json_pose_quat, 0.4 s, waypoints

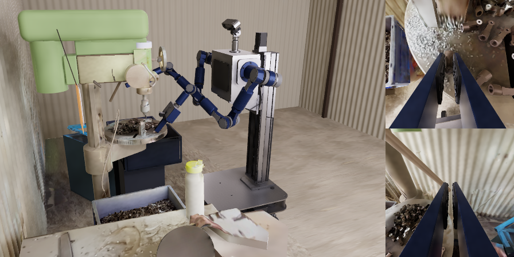R 661 -272 228, 94 12 -31, 12 -99 0, 4. L 561 35 22, 63 -9 -77, -15 -99 -1, 9. Base. Camera 1039 1834 702, -34 -88 -34, -93 36 0
{"right": {"position": [0.661, -0.272, 0.228], "rotation": [0.035, -0.809, -0.052, -0.584], "gripper": 0.004}, "left": {"position": [0.561, 0.035, 0.022], "rotation": [0.024, 0.937, -0.073, 0.340], "gripper": 0.009}, "base": [0.000, 0.000, 0.000]}

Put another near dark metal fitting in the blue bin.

{"left": {"position": [0.559, 0.034, 0.022], "rotation": [0.024, 0.938, -0.073, 0.338], "gripper": 0.000}}
